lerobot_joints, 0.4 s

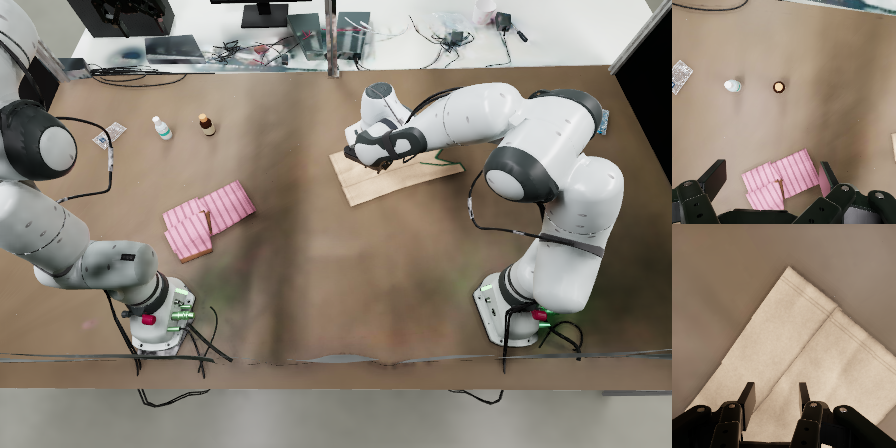R joints 65 23 -22 -120 10 140 -113, 430 -139 90, 2 -4 -100, 53 85 -2, 44. L joints 0 2 -6 -83 -1 89 -13, 574 470 500, 6 -3 -100, 11 -99 4, 88. Camera -267 -25 1099, 43 1 -90, -1 -100 -2
{"right_j1.pos": 65.1, "right_j2.pos": 22.7, "right_j3.pos": -22.3, "right_j4.pos": -119.9, "right_j5.pos": 9.8, "right_j6.pos": 139.6, "right_j7.pos": -112.6, "right_grip.pos": 49, "left_j1.pos": -0.4, "left_j2.pos": 2.2, "left_j3.pos": -5.5, "left_j4.pos": -83.3, "left_j5.pos": -1.4, "left_j6.pos": 89.0, "left_j7.pos": -12.5, "left_grip.pos": 100}

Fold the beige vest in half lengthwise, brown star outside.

{"right_j1.pos": 64.6, "right_j2.pos": 20.9, "right_j3.pos": -25.7, "right_j4.pos": -123.6, "right_j5.pos": 14.9, "right_j6.pos": 141.2, "right_j7.pos": -98.8, "right_grip.pos": 49, "left_j1.pos": -0.4, "left_j2.pos": 2.2, "left_j3.pos": -5.5, "left_j4.pos": -83.3, "left_j5.pos": -1.4, "left_j6.pos": 89.0, "left_j7.pos": -12.5, "left_grip.pos": 100}
